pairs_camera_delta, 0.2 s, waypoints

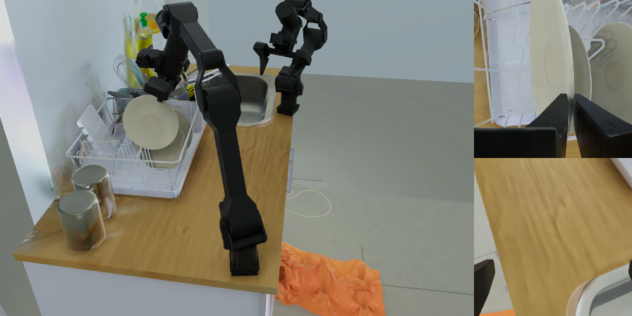R 121 -266 1493, -34 94 -10, -87 -27 41, 86. L -198 -158 1225, -35 70 62, 21 -59 78, 2. Camera 794, 0 -83 -55

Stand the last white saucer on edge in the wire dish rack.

R: position x=+0 y=+0 z=+0 rotation rx=+0.7 ry=+0.3 rz=-0.4 | L: position x=-4 y=+19 z=+10 rotation rx=-0.9 ry=+0.2 rz=-1.7 grip=-2
